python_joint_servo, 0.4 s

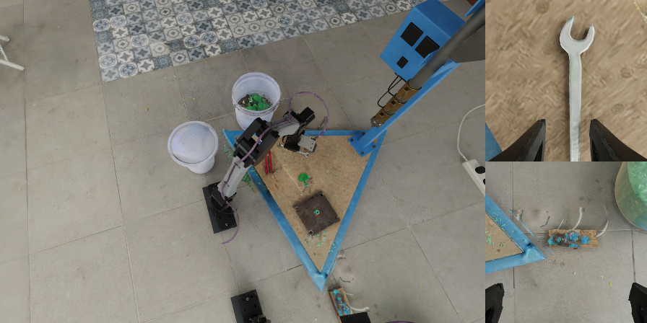R joints -13 74 91 -79 -6 -10, 277 -276 307, 49 -1 -87, -2 -100 0, 90. L joints 25 122 86 -44 11 65, 406 389 27, 23 -10 -97, -64 -76 -8, 31. Camera 27 7 1054, 11 35 -93, 96 -30 0
right.servo_j([-0.226, 1.299, 1.597, -1.372, -0.102, -0.178])
right.gripper.move(0.090)
left.servo_j([0.441, 2.130, 1.504, -0.771, 0.190, 1.138])
left.gripper.move(0.031)

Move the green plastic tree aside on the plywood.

left.servo_j([0.399, 2.087, 1.686, -1.038, 0.257, 1.403])
left.gripper.move(0.042)
